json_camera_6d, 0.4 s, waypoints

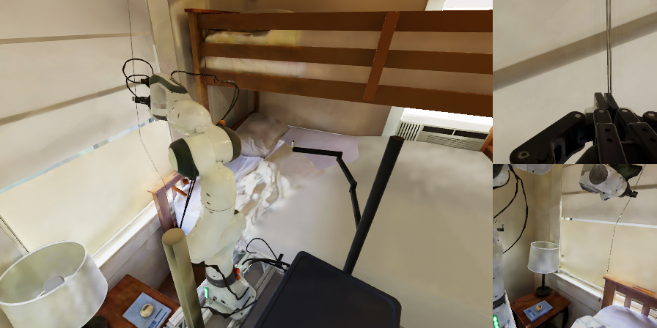R -545 -319 1111, -90 -22 38, 42 -17 89, 5. Camera 1276, 0 -85 -53
{"arm": {"position": [-0.545, -0.319, 1.111], "rotation": [0.130, -0.962, -0.242, 0.418, -0.168, 0.893], "gripper": 0.005}}

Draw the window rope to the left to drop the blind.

{"arm": {"position": [-0.507, -0.363, 1.227], "rotation": [0.040, -0.887, -0.460, 0.414, -0.404, 0.816], "gripper": 0.000}}
